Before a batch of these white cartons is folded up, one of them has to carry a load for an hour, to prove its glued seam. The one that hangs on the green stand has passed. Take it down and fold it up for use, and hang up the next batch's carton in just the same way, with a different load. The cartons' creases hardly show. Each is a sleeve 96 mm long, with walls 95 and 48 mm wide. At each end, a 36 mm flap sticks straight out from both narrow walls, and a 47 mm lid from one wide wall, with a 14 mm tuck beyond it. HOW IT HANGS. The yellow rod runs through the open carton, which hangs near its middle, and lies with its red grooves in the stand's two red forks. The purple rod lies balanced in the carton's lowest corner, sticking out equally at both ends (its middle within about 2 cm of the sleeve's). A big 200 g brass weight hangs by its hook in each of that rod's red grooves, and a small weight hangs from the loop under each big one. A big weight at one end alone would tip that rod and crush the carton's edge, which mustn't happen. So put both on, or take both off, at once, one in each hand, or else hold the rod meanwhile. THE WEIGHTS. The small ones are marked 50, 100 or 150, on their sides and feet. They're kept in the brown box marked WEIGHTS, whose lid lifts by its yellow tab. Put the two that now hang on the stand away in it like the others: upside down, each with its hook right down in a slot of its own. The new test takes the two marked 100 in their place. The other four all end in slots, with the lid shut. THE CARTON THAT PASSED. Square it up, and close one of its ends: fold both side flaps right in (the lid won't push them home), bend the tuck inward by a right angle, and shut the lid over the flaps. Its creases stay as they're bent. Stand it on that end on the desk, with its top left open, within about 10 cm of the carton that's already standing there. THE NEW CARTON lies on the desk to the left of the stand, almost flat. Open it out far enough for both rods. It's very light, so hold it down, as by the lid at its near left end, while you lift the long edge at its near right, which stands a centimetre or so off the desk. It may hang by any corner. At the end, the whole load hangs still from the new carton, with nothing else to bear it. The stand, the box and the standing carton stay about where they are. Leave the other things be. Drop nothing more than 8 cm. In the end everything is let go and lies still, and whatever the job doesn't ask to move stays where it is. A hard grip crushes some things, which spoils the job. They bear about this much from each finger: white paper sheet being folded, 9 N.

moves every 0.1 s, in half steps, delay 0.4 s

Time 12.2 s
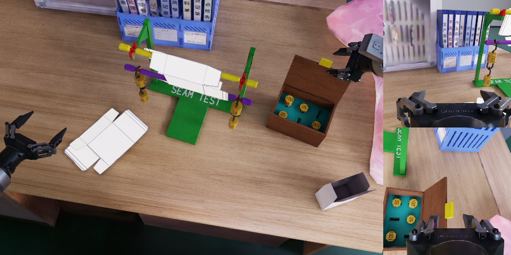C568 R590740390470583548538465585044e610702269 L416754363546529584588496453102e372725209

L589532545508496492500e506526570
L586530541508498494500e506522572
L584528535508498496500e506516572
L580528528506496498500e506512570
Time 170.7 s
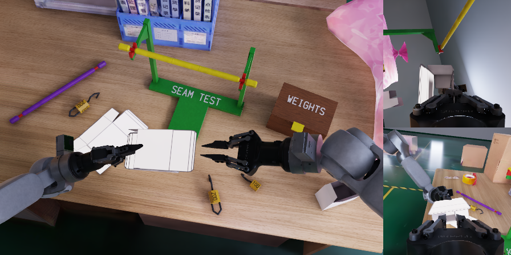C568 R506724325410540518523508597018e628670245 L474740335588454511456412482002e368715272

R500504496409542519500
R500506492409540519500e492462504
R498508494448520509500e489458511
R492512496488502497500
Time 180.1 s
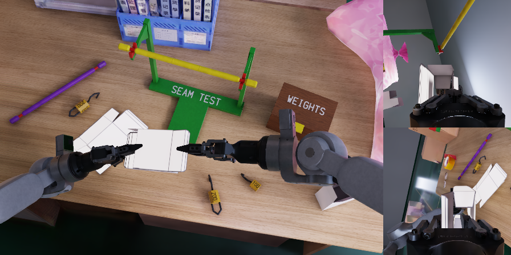C568 R495728329408534519537591518034e619659259 L474740335588454511456412482002e368715272

R513528509
R508530508
R504520504e491496513
R496518504e487494517
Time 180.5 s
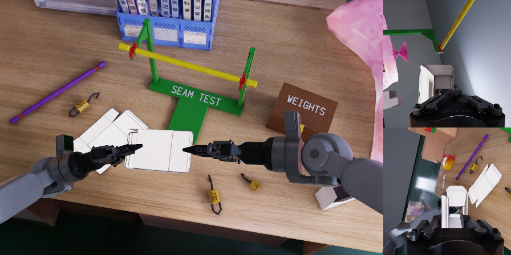C568 R498732329408534518537591518034e619661258 L474740335588454511456412482002e368715272

R492520506
R490520509
R492520504
R490516505
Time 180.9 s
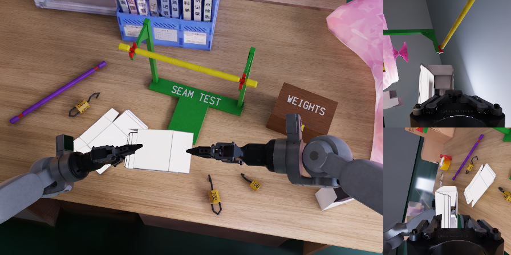C568 R499736330408534519537591518034e618662260 L474740335588454511456412482002e368715272

R488512505
R486510505
R486508505
R488508503
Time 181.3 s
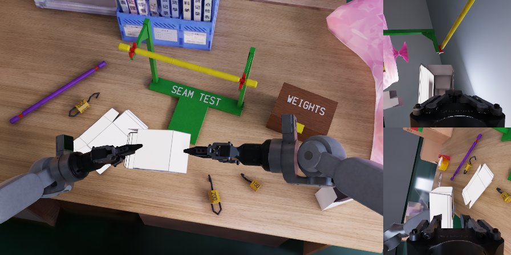C568 R498740331408534519537591517034e617663263 L474740335588454511456412482002e368715272

R490506503
R492506502
R496502502
R498500502
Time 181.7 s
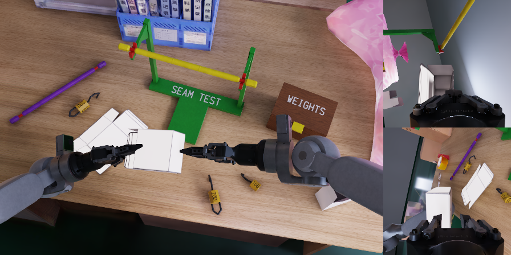C568 R495742332408534519537591518034e615664265 L474740335588454511456412482002e368715272

R502498502
R506498502
R508496502
R512494501
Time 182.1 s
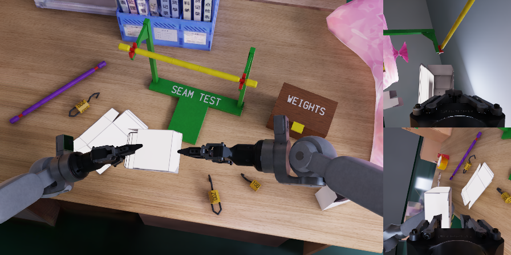C568 R494742332408534519537591518034e615665266 L474740335588454511456412482002e368715272

R512494499
R512494499
R510494497
R510494497
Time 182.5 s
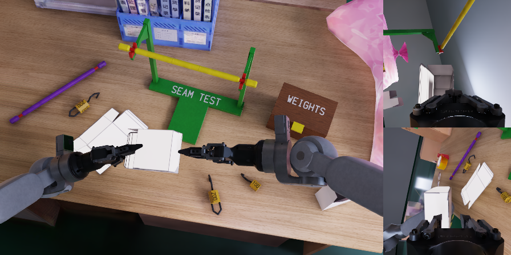C568 R495742332408534518537591517034e615665266 L474740335588454511456412482002e368715272

R510494497
R508494498
R504496498e498488500
Re496488502
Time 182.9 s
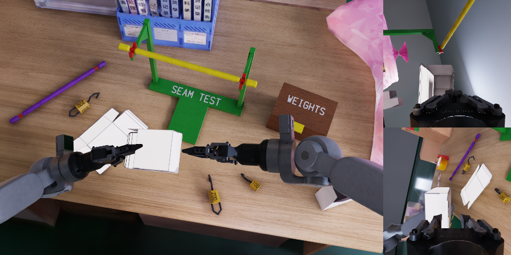C568 R498742332408534519537591517034e616664264 L474740335588454511456412482002e368715272

hold
hold
hold
hold
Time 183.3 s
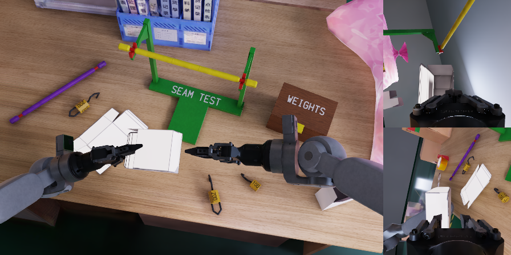C568 R499741331408534519538591517034e617663263 L474740335588454511456412482002e368715272

hold
hold
hold
R512498503502500500500e504496494
R545492513510500495500e511486481
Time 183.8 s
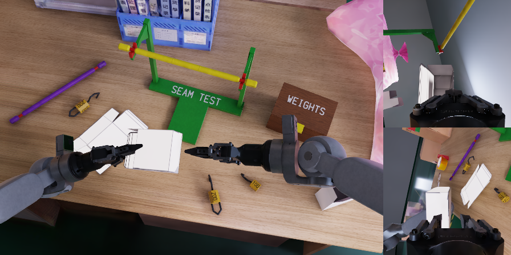C568 R499741331408534519537591518034e617662263 L474740335588454511456412482002e368715272

R592486527518502491500e520472459
R634476534523506489500e529464438
R668470529525506487500e534460420
R689466513527504484500e535462408
R702464497525504483500e534468398
R703468473519502483500e532478390
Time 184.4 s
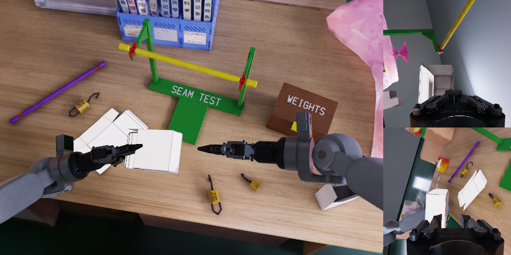C568 R513738334409536522541587528034e620658256 L474740335588454511456412482002e368715272

R696474453515502485500e528490390
R679482436509504489500e524502392
R654492425504504492500e518510401
R626500425502502494500e515518415
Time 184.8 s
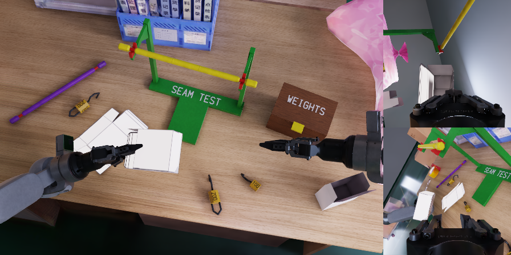C568 R551731331413542527550575543034e626652237 L474740335588454511456412482002e368715272

R596504432e510522431
R569506446498502500500e507520450
R540504468e504514470
R518500491e501506486
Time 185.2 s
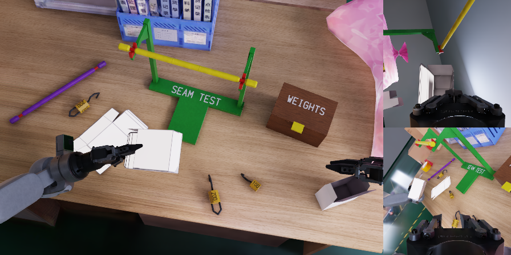C568 R582730315416547528554570546034e630652219 L474740335588454511456412482002e368715272

R506500498
R504502500
R504502500
R504502500
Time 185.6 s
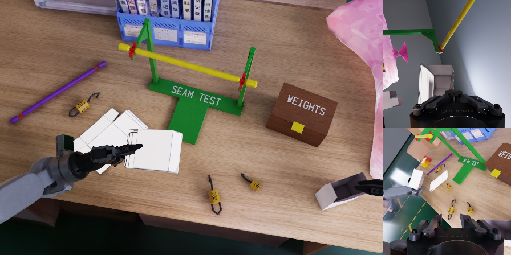C568 R591730308416547528555571545034e631655211 L474740335588454511456412482002e368715272

R504504500
hold
hold
hold
hold
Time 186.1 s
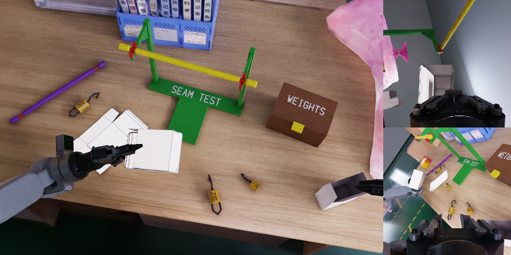C568 R591730308416547529555570545034e631655211 L474740335588454511456412482002e368715272

L512500497502502502500e502500504
L546506491504508508500e511506515
L593512481511518515500e524514533
L633512470517526521500e539516550
L658512461526530527500e550512567
L672518452536532534500e559502579
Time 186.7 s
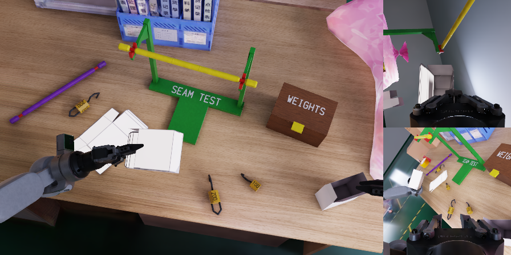C568 R591730308416547529555571545034e631655211 L478741334590456508458411481002e370715275

L673522448546532539500e569490588
L664524455555532543500e575474594
L646528466563530545500e582456596
L625528487570524542500e583438591
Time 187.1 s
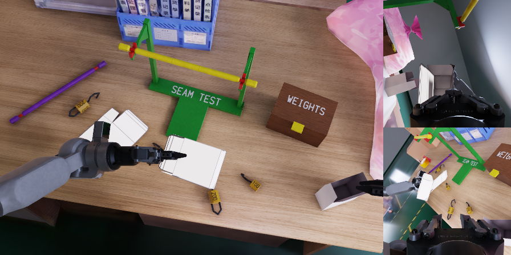C568 R591730308416547529555571545034e631655211 L509746327596478483473408471002e380716287

L603524510574518540500e579426580
L580516532574514536500e572418568
L563502545570510528500e563418553
L545492550559506523500e552426537
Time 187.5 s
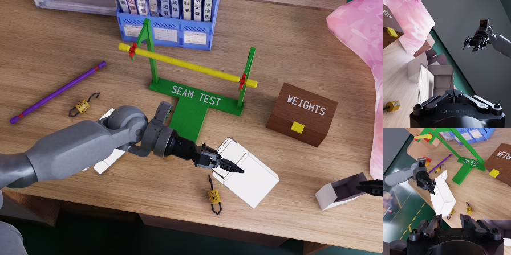C568 R591730308416547529555571545034e631655211 L539753322591522464493424436002e395709305

L530488540545504515500e537442524
L517490525527502509500e523464513
L507500510510500503500e508486506
L500504502
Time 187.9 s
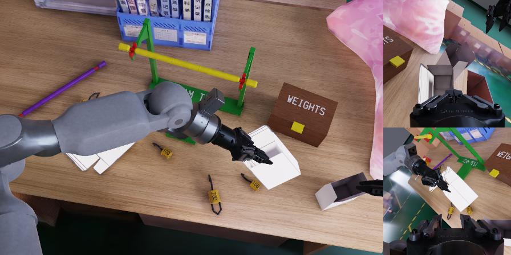C568 R591730308416547529555571545034e631655211 L553754331579557479501464407002e408695317

hold
hold
hold
L514508497504502504500e518494507
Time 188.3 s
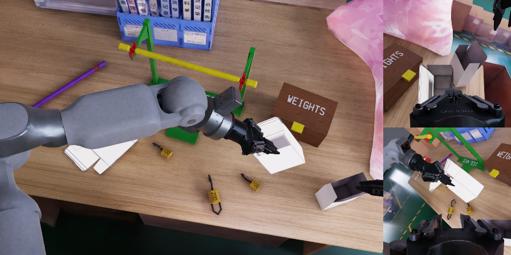C568 R591730308416547529555571545034e631655211 L555753335577562485501475403002e412688319

L547530489511508509500e563482520
L587552477519514517500e618466531
L605566480527516522500e654452527
L601562486531516524500e661446513
L580550499533512520500e638450498
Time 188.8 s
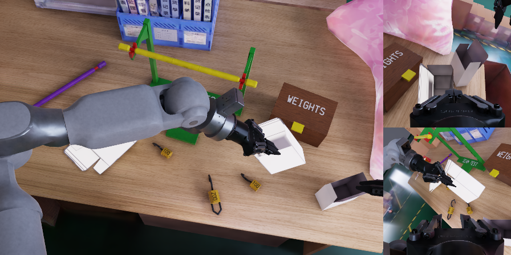C568 R591730308416547529555571545034e631655211 L559755333575565485499478402002e420686321

L548530507523508513500e588466493
L517512509510502505500e536486496
L501504512
L498502506
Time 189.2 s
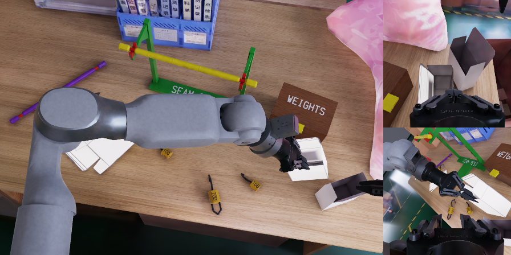C568 R591730308416547529555571545034e631655211 L580767329562578493489499401002e444678324

hold
hold
hold
hold
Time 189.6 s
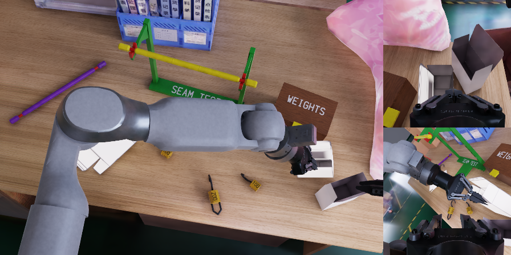C568 R591730308416547529555571545034e631655211 L582768330560580496488503401002e452675324

L500508502
L500516500
L500522498
L506516498e520488497
L514508499e526482495
L512506499
L510506499
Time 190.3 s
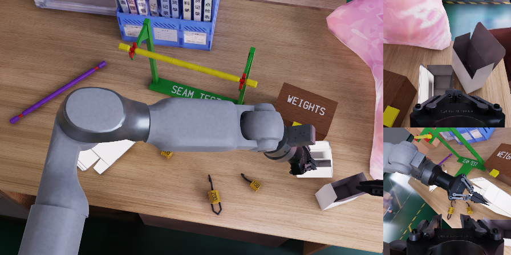C568 R591730308416547529555571545034e631655211 L582771330560580496489503401002e453675324

L510506499
L510508497
L510508497
L508508498e516494497
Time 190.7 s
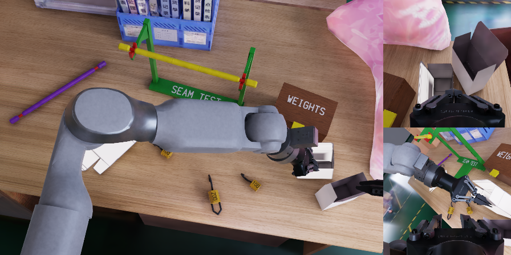C568 R591730308416547529555571545034e631655211 L584772330560580496489503401002e456674323

L508508498e518492495
L506508498
L508508498
L506508498
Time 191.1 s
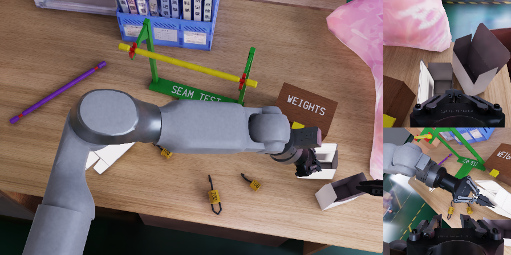C568 R591730308416547529555571545034e631655211 L586772330561579496489503401002e458674323

L506508498
L506508498
L506510498
L508510498
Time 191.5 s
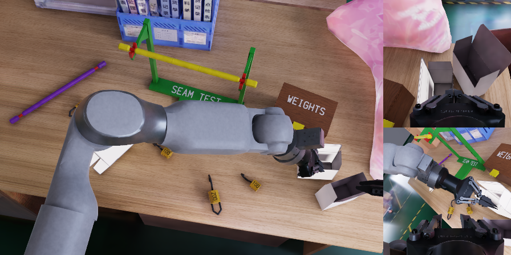C568 R591730308416547529555571545034e631655211 L588773330561580496489503401002e460674322

L506508498
L502506498
L498506498
L498506498
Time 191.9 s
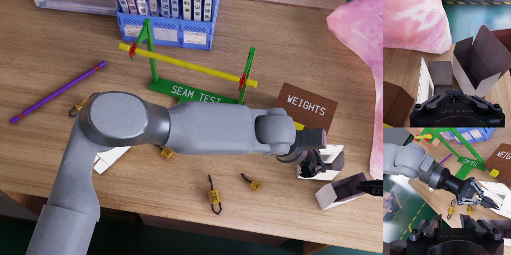C568 R591730308416547529555571545034e631655211 L589774330561579496489503401002e462674322

L498504498
L498504498
L498504498
L498504498
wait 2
L498502500500500502526
L498502500500500502526
L502500500498500500520
L506492500500500498505
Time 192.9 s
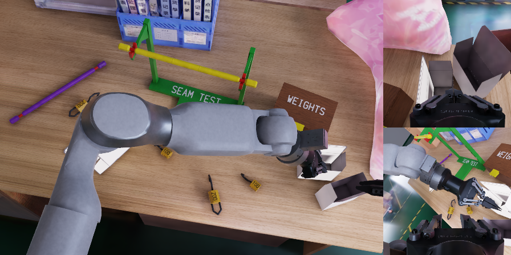C568 R591730308416547529555571545034e631655211 L590774329561579496489503401002e462675322

L504492502
L504494500
L502496502
L502496502
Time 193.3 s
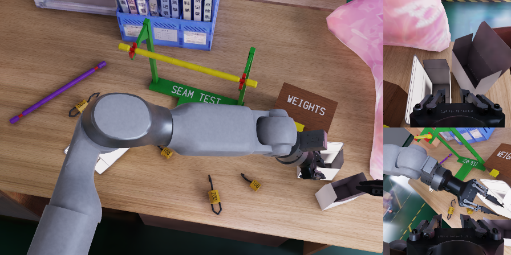C568 R591730308416547529555571545034e631655211 L589776329559580496489503401028e463675322

hold
hold
hold
hold
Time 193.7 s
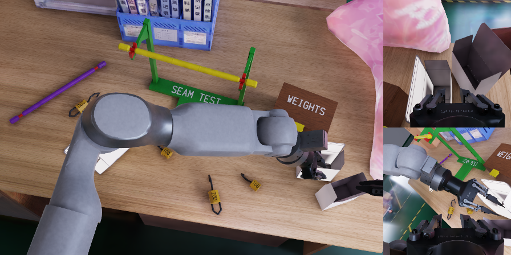C568 R591730308416547529555571545034e631655211 L589775329560580496489503401028e462675322

L486462499e478476503
L458390492e438430505
L451368487e428418504
L475426483e462456500
L493492480
L495508490
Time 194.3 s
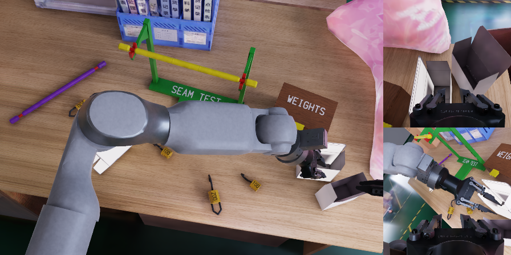C568 R591730308416547529555571545034e631655211 L585765330559580496490503401028e459671322

L498506496
L498506496
L498504496
L498504498
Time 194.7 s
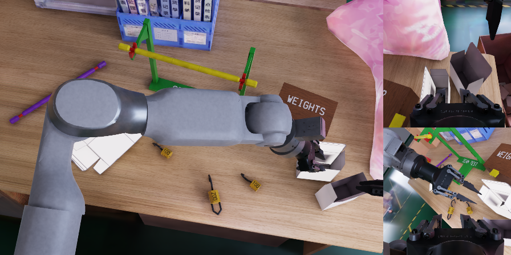C568 R591730308416547529555571545034e631655211 L583755328560580496489504401028e452663322

hold
hold
hold
hold
L498500494496500498500e492508502
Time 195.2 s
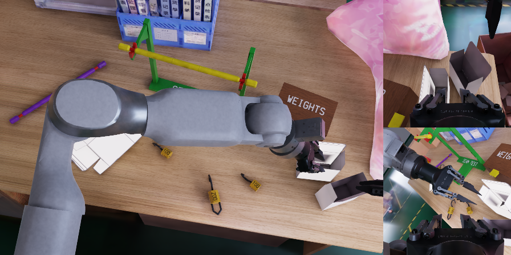C568 R591730308416547529555571545034e631655211 L582756328560580496489503401028e452663322

L491498484490500493500e470532510
L481494477481500487500e439564513
L466490474475498481500e411592513
L449486483473494476500e384614501
L426484500472490474500e363626482
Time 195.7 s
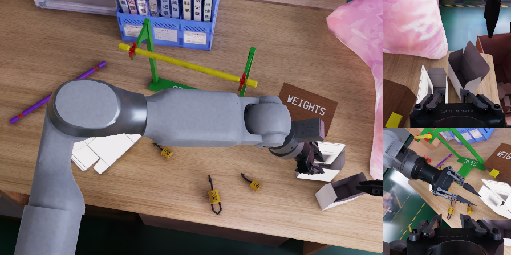C568 R591730308416547529555571545034e631655211 L581756326562579493489500401028e448668323

L401486520476486473500e347626459
L374492539483480477500e340614433
L349504551491476482500e339594409
L329516552500476492500e346568393
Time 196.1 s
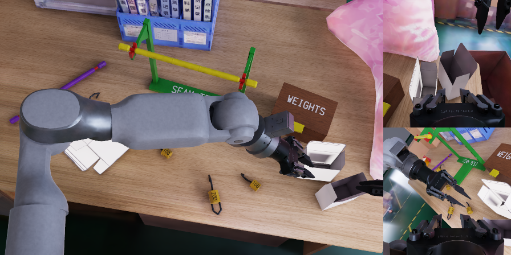C568 R591730308416547529555571545034e631655211 L571754324574565482491484402028e426687321

L320522546506478500500e359540384
L324526536508480508500e377512387
L337526523511484513500e400490397
L362518510511488515500e423478416
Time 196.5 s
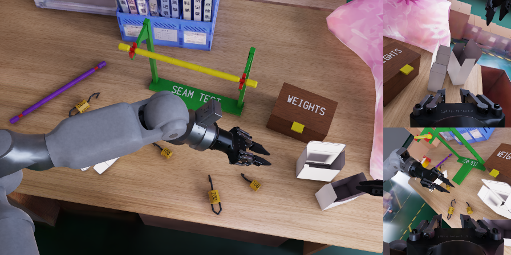C568 R591730308416547529555571545034e631655211 L540756334583555491505477403028e395706306

L398512504509492514500e444474437
L442504499506498508500e470482464
L478500499e489494487
L496498500
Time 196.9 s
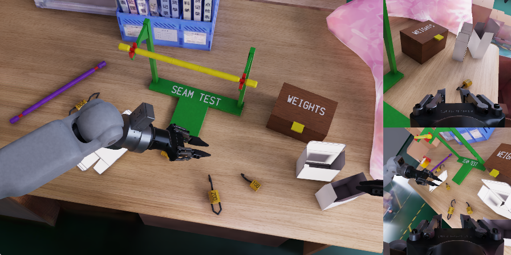C568 R591730308416547529555571545034e631655211 L505762341578562505518485403028e374708286

hold
hold
hold
hold
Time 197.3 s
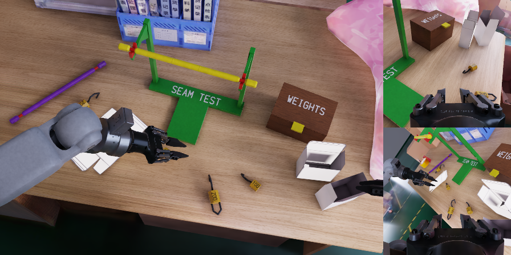C568 R591730308416547529555571545034e631655211 L498763340576565507520488403028e369706280

hold
Le500502498
L496500502500498500500e498506492
L494502500500494498500e495510484
L490502501500492496500e493514476
L484502501498492496500e490518469
L476502505500490496500e488520463
L468504506500486496500e485518455
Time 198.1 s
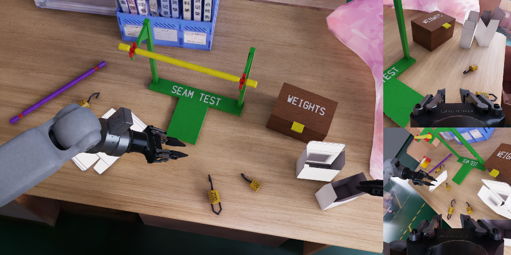C568 R591730308416547529555571545034e631655211 L497763341576564509521489403028e368707278

L460506506500484498500e483516449
L454506509502484498500e483512447
L447508511502484500500e483508445
L439510511502484504500e483502443
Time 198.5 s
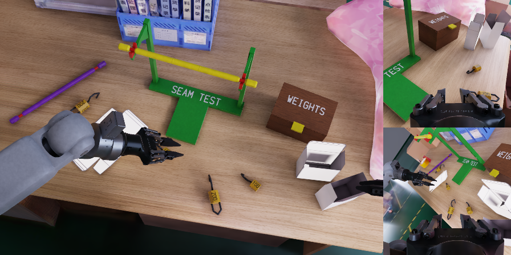C568 R591730308416547529555571545034e631655211 L493764341577562515528488405028e366710271

L432510510504482506500e483496443
L430508508504484506500e483490443
L432508506502486508500e483486449
L432506508505486510500e485482453
